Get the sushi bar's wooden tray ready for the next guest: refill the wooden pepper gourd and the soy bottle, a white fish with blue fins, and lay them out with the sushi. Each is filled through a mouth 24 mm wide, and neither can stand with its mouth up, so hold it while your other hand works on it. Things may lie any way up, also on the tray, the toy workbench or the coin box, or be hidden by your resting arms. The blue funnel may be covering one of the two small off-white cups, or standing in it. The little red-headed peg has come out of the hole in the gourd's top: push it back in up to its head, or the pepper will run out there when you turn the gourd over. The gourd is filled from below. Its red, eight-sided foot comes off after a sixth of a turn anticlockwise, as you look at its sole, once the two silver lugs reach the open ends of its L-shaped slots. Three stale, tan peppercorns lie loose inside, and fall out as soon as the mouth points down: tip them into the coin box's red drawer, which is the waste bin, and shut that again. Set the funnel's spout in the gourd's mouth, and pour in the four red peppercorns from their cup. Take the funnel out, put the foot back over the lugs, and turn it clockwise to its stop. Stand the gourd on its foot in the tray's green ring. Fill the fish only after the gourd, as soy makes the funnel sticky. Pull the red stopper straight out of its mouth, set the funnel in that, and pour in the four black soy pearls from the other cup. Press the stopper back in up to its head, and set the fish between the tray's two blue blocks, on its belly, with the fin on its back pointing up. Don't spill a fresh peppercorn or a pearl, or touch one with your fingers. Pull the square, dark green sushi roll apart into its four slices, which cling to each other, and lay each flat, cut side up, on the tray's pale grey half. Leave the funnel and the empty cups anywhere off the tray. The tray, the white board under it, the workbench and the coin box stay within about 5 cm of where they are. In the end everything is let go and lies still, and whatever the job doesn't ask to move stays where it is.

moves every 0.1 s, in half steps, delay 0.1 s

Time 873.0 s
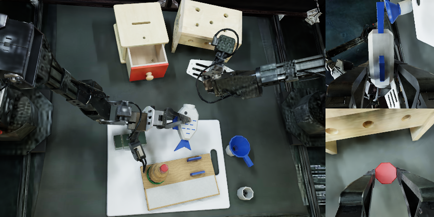C569 R569706356512570570597506477032 L548687307598518502483596523033

R510522507506498496490
R508522505504498496490
R508518505
R508514505
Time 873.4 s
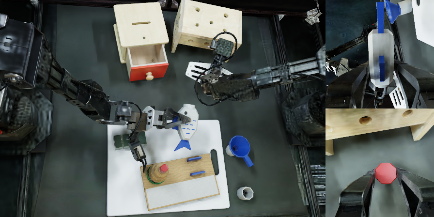C569 R570709357513569572597506477032 L548687307598518502483596523033

R508516503
R506516502
R508512505
R508508503
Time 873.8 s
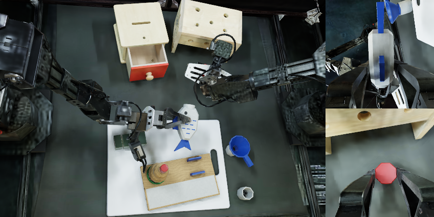C569 R570711357512568572597506477032 L548687307598518502483596523033

R510510503
R510510503
R510508503
R510508505
R510508503
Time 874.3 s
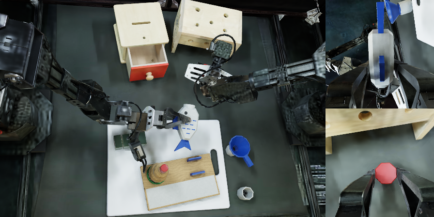C569 R570711357512568573597506478032 L548687307598517502483596523033

R508508503
R508508503
R508508503
R508508503
R508508503
R508506503
R508506503
R510508503
R508506503
R510508503
R510508503
R508506503
R508508503
R508508503
R508508503
R508506503
R508508503
R508508503
R508508503500502498518
R506508502500502498518
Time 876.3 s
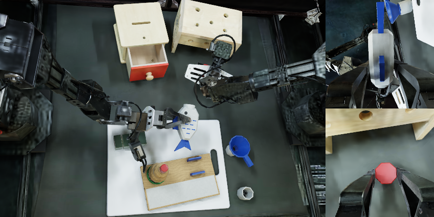C569 R570711357512567573597506479034 L548687307598517502483596523033

R506504502500500498513
R502498502
R502494504
R500494504
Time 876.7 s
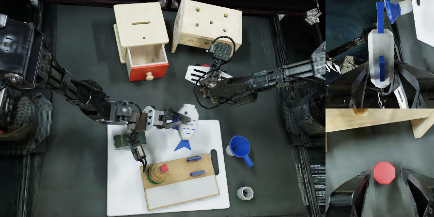C569 R571713356513568573598505478049 L548687307598517502483596523033

R498494502
R497478488
R492462471
R487452459
R480448448
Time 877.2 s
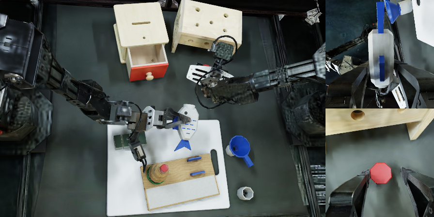C569 R572710355515567573597504477049 L548687307598517502483596523033

R496448448498496504500
R512448451494496506500
R531442436491488509492
R548436419489484511492
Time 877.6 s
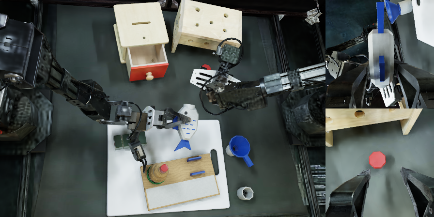C569 R573702348512568572597505478047 L548687307598517502483596523033

R543442411489478511495
R533454414489476509500
R526464422491476507500
R522470419491474507500
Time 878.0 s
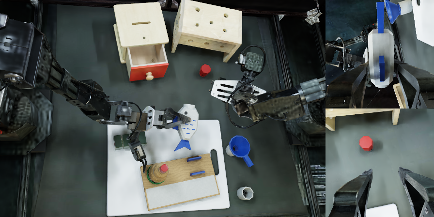C569 R580692334499573568599511489042 L548687307598517502483596523033

R522474417492472505500
R518476415492470505500
R518482415494470506500
R519488413494470504500
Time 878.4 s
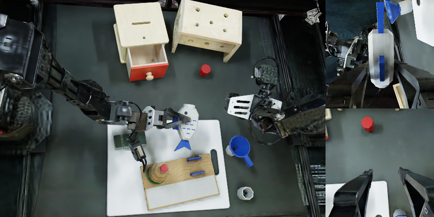C569 R584687321486576564599515504042 L548687307598517502483596523033

R519490413494470502500
R519494413494472500500
R521502411494472498500
R523504411496472498500
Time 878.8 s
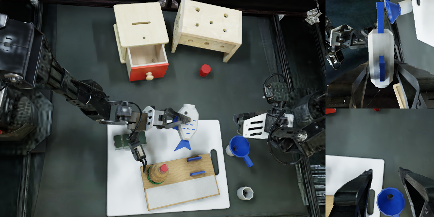C569 R587685307474578557597517520042 L548687307598517502483596523033

R525510414496474496500
R525514414496476496500
R526518416496476494500
R526522416499478492500
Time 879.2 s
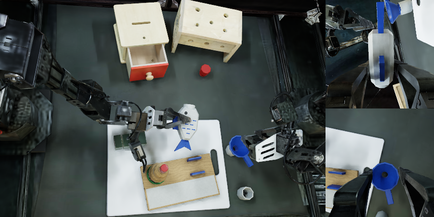C569 R592686294468579552593516534042 L548687307598517502483596523033

R526524424499482492500
R525524436501486492500
R520522447500488494500
R515518457500490494500
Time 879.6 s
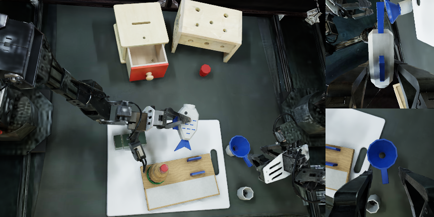C569 R597690283467581548589511543042 L548687307598517502483596523033

R513514463500492496500
R511514467500494496500
R510512471500494496500
R510512473
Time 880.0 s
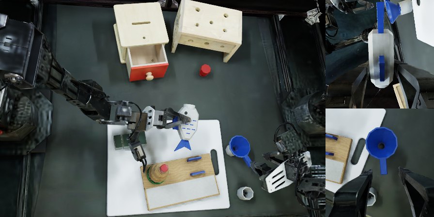C569 R600692279467582547588509547042 L548687307598517502483596523033

R508510475
R510512475500496498500
R510512473500494496500
R506508478
